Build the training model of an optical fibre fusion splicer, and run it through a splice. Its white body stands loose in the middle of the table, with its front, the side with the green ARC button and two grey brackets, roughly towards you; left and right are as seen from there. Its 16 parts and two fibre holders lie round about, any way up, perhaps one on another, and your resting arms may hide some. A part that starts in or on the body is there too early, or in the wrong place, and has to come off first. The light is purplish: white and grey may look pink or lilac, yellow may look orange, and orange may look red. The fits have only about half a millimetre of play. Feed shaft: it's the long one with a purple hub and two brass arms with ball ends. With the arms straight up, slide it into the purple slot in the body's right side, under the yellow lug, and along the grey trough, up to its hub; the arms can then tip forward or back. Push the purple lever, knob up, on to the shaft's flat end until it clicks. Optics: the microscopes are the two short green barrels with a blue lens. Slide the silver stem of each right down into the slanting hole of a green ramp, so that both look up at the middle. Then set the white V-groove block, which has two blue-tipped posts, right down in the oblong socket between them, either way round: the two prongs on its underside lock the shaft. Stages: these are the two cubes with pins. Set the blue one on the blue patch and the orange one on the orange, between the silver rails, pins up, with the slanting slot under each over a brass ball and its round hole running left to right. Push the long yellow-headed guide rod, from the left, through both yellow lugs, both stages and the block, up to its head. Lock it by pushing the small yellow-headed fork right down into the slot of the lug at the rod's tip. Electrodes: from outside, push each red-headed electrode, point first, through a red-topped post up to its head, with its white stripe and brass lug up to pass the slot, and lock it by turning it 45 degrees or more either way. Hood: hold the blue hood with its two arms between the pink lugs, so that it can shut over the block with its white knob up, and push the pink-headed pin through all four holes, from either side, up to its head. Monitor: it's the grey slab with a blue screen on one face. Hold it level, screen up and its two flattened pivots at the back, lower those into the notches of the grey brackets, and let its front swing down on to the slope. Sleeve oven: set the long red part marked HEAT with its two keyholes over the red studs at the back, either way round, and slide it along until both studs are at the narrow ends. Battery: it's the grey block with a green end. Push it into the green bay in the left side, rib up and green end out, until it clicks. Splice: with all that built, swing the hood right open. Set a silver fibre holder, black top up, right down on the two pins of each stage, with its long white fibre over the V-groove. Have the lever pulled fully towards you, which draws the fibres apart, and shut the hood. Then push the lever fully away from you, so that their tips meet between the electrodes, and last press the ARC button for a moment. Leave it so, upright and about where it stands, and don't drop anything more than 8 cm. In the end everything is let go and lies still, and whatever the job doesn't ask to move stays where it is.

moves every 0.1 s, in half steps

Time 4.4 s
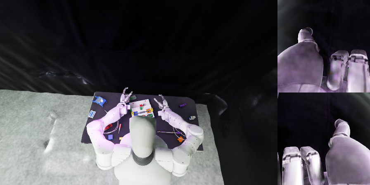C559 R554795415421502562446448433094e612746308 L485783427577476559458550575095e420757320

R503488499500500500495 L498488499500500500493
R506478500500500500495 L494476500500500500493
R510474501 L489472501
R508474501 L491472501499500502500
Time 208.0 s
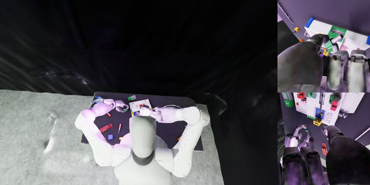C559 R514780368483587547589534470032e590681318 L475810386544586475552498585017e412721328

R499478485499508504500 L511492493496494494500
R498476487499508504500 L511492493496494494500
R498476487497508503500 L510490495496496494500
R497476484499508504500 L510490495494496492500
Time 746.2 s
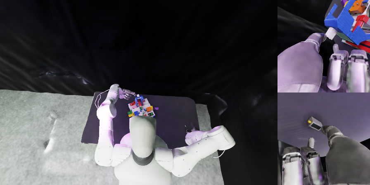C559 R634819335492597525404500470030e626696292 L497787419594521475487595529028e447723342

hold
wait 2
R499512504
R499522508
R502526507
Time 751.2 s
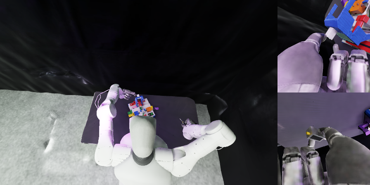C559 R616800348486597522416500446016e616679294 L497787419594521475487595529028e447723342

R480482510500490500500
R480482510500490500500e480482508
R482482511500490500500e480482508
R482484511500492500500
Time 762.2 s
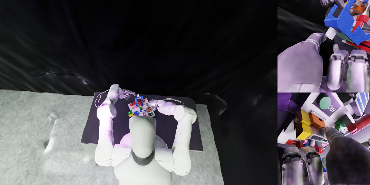C559 R534809392474596494533502405020e582703330 L497787419594521475487595529029e447723342

R501502498500500500507
hold
hold
hold
R504488501
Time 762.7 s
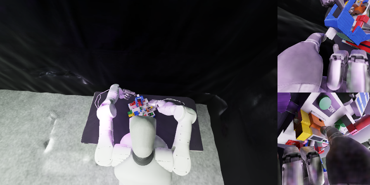C559 R534809392474596494533502405026e582703330 L497787419594521475487595529029e447723342

R506476502
R504484501
R504484499
R506476500
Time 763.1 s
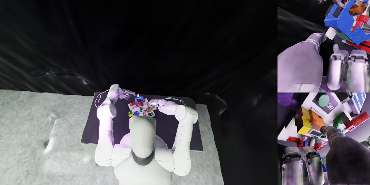C559 R535805392474596494533503406026e583700329 L497787419594521475487595529029e447723342

R508472503
R508476501
R504488501
hold
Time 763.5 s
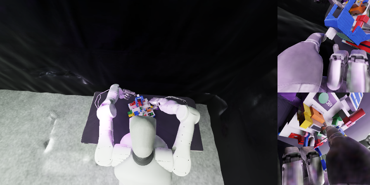C559 R536801392474596494533503405026e584697328 L497787419594521475487595529029e447723342

hold
hold
R504488499497502501500
R509478499496506501500
R510474501497506501500
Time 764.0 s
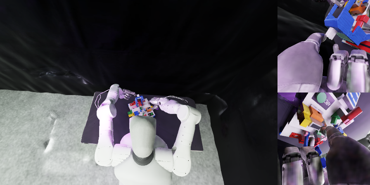C559 R537798392474596493530501405026e586695327 L497787419594521475487595529029e447723342

R510474501497504503500
R511474499495504502500
R510474501497506503500
R510472501497506503500
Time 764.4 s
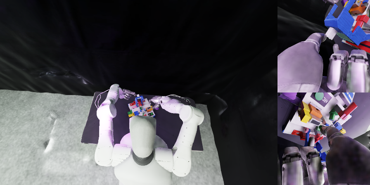C559 R540793392471595491527499404026e588691325 L497787419594521475487595529029e447723342

R508482501
R509486492497504501500
R513484486497508503500
R517480487497508503500
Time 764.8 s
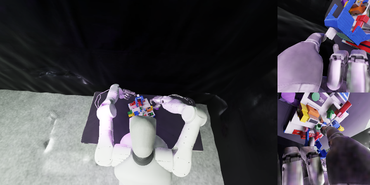C559 R541790391470595490523497403026e590689322 L497787419594521475487595529029e447723342

R515482486496508505500
R515482486496508505500
R516482484497508503500
R515484486497508503500
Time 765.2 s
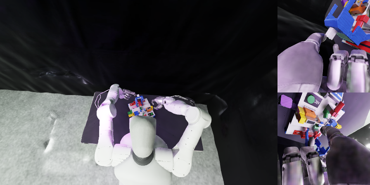C559 R544786387466593489518495402026e594685319 L497787419594521475487595529029e447723342

R514492484497508503500
R512498477499508504500
R510498476501506504500
R512498477499506502500
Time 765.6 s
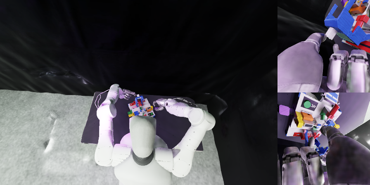C559 R547785382463592489512494401026e598683315 L497787419594521475487595529029e447723342

R512500477499508502500
R512500477499508504500
R512500477499508504500
R509498486501506503500
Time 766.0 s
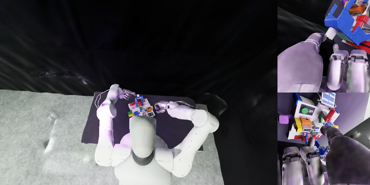C559 R550785377460591491507493400026e602682312 L497787419594521475487595529029e447723342

R507502485501504503500
R508506477499506502500
R510506476499508502500
R510504478501506503500
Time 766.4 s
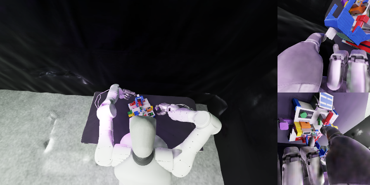C559 R551786372458591492503493400026e604681309 L497787419594521475487595529029e447723342

R508506475501506503500
R508506475499508502500
R510506476499506502500
R507502485
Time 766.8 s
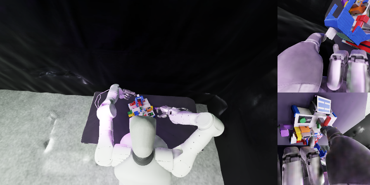C559 R553788367457590494499493400026e607681307 L497787419594521475487595529029e447723342

R505504485501504503500
R507508479501506503500
R508510475502508501500
R508508475502508501500
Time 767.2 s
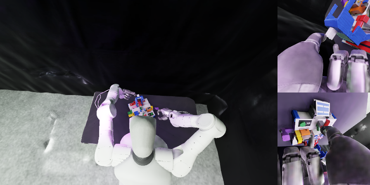C559 R555789362455589497494494400026e609681305 L497787419594521475487595529029e447723342

R506508475
R508510477501506503500
R508510477501508503500
R506506483
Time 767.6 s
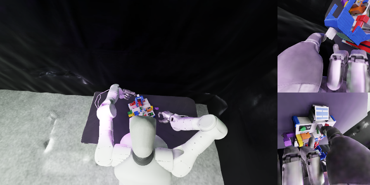C559 R556791357454589499490494401026e610681304 L497787419594521475487595529029e447723342

R505506485500504500500
R505510480502504501500
R506512477501504503500
R506512475499506502500
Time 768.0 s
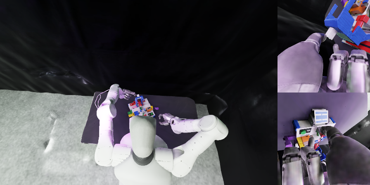C559 R557793353453588501487494401026e612682303 L497787419594521475487595529029e447723342

R506512477502506501500
R506512477502506501500
R506512477e521514488
R503508484500504500500e524516485
